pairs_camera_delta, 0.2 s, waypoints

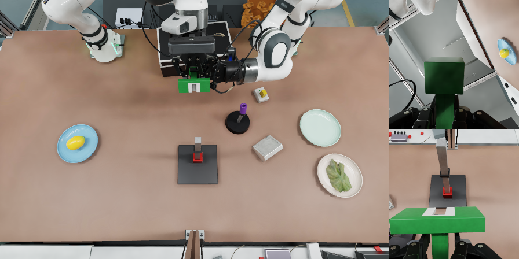R -2 -161 660, 2 75 66, -100 2 1, 39. L -5 -206 702, -100 8 -5, 2 75 66, 25. Camera 943, -1 -33 -94

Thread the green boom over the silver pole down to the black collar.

R: position x=-3 y=-1 z=+1 rotation rx=+0.3 ry=-0.1 rz=+0.0 grip=-1 | L: position x=-2 y=+2 z=-1 rotation rx=+0.4 ry=+0.3 rz=+0.8 grip=-25
